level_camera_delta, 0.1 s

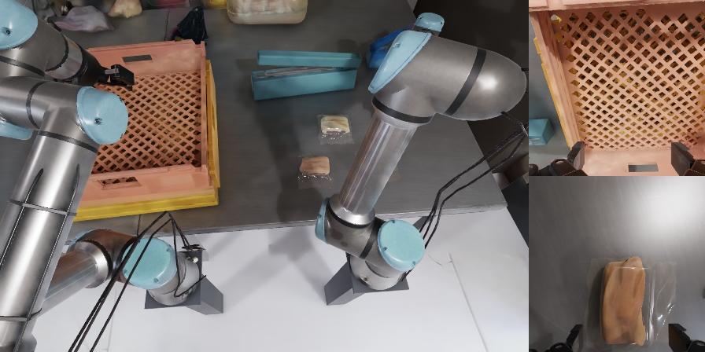R 448 871 770, -7 98 -16, -37 -17 -91, 88. L -378 525 535, -2 88 47, -100 1 -5, 88. Camera 942, -2 88 48, 100 2 0

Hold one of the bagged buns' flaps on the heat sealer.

R502505499500500500500
